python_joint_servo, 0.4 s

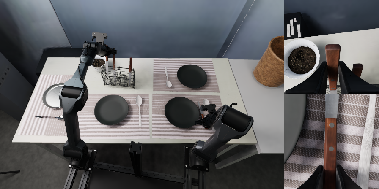R joints -23 93 -25 18 23 -54, 193 -387 15, 16 2 -99, 8 -100 -1, 16. L joints -1 120 -115 -2 48 -1, 565 207 234, 65 -9 -75, -12 -99 1, 15. Camera -194 -10 958, 53 0 -85, 1 -100 0
right.servo_j([-0.397, 1.631, -0.433, 0.322, 0.396, -0.939])
right.gripper.move(0.016)
left.servo_j([-0.009, 2.102, -2.005, -0.029, 0.835, -0.025])
left.gripper.move(0.015)

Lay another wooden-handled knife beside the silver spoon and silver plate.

right.servo_j([-0.392, 1.638, -0.422, 0.324, 0.370, -0.940])
right.gripper.move(0.000)
left.servo_j([-0.007, 2.038, -2.152, -0.016, 0.919, -0.033])
left.gripper.move(0.000)
